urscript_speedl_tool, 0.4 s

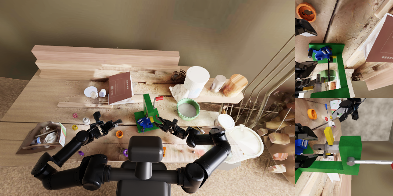R 89 1117 541, -86 4 51, 51 0 86, 33. L -198 1113 511, 60 60 53, 63 -76 15, 61. Camera 1276, 2 83 56, 100 -2 0

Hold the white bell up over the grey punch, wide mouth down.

speedl(in_tool([0.000, 0.000, 0.000, 0.00, 0.00, 0.00]), a=5) # right
rq_move(174) # right
speedl(in_tool([0.070, -0.082, -0.042, 0.30, -0.06, 0.12]), a=5) # left
rq_move(109) # left
